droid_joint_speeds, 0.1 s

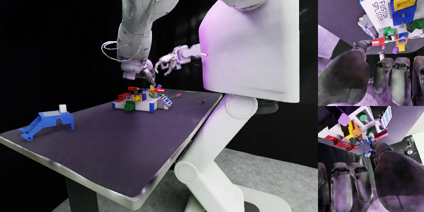R joints 58 -60 21 101 -106 1 12, 443 -114 176, 2 57 -82, -90 -35 -26, 36, tips -41 -72 200, -38 -116 199, -18 -75 99, 1 -78 90, 19 -87 80. L joints 89 -55 -20 97 -113 -18 24, 395 69 141, -1 -47 -88, 57 -73 38, 33, tips -45 75 198, -43 117 198, -17 75 101, 3 76 93, 21 82 84. Camera -30 775 243, 47 -85 -26, -88 -48 0

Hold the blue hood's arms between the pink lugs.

[0.00, 0.00, 0.00, 0.00, 0.00, 0.00, 0.00, 0.59, 0.000, 0.000, 0.000, 0.000, 0.000, 0.000, 0.000, 0.000, 0.000, 0.000, 0.000, 0.000, 0.000, 0.000, 0.000, -0.51, -0.03, 0.52, -0.14, 0.41, -0.29, -0.36, 0.62, 0.000, 0.000, 0.000, 0.000, 0.000, 0.000, 0.000, 0.000, 0.000, 0.000, 0.000, 0.000, 0.000, 0.000, 0.000]
